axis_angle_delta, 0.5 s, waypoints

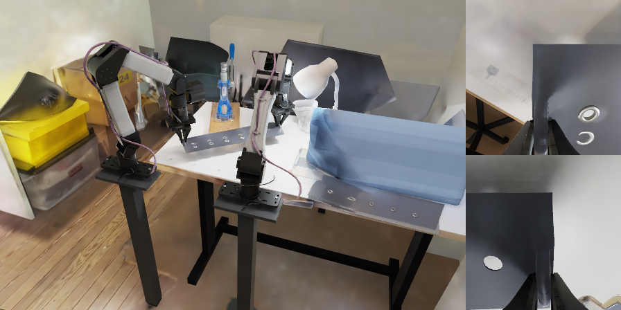R 425 -221 79, 0 0 -100, 64 -77 0, 9. L 172 92 84, -2 -5 -100, 65 -76 2, 9. Camera -858 -477 816, 77 28 -57, 34 -94 0

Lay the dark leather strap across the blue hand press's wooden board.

right position: 0.5 1.1 0.1; rotation: -0.01 0.10 -1.00 11.3; gripper: 0.2
left position: 6.9 5.5 -0.2; rotation: 0.18 -0.04 -0.98 12.4; gripper: 0.2
